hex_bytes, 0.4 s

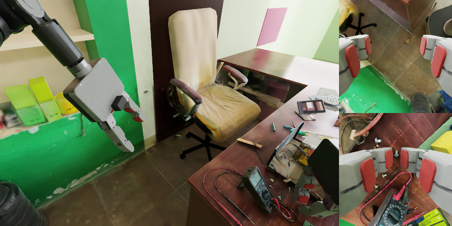R 460 587 269, 0 100 0, -15 0 -99, 23. L -123 392 428, 33 93 18, -24 27 -93, 106. Base. Camera 607, 0 58 82, 100 0 0

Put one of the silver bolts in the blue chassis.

8028058347FF7FF80DCA2800800800800800800001800800800
